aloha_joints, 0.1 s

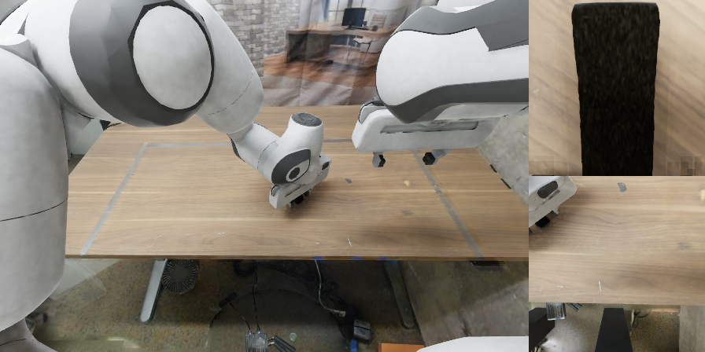R joints 1 -39 0 -158 -1 120 45, 332 -246 309, 2 -1 -100, 2 -100 2, 78. L joints -19 38 -14 -117 19 152 -41, 477 -87 21, 0 0 -100, 61 -79 -1, 57. Camera 2 -8 621, 69 3 -73, 1 -100 -4
[-0.340, 0.665, -0.251, -2.037, 0.337, 2.659, -0.717, 0.73, 0.016, -0.678, 0.006, -2.764, -0.016, 2.103, 0.791, 0.99]

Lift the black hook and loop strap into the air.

[-0.337, 0.661, -0.253, -2.037, 0.335, 2.655, -0.714, 0.67, 0.016, -0.678, 0.006, -2.764, -0.016, 2.103, 0.791, 1.00]
